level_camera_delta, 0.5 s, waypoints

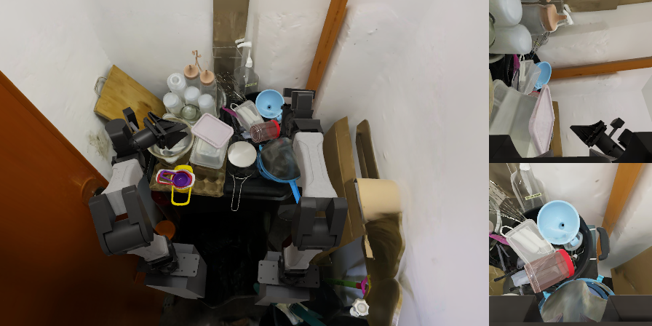R 158 730 555, -2 68 73, 100 6 -3, 18. L -186 689 517, 74 8 67, 15 -99 -5, 44. Camera 992, 1 87 50, 100 -2 0

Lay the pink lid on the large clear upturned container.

R500500500500500500501 L500493502502499501501
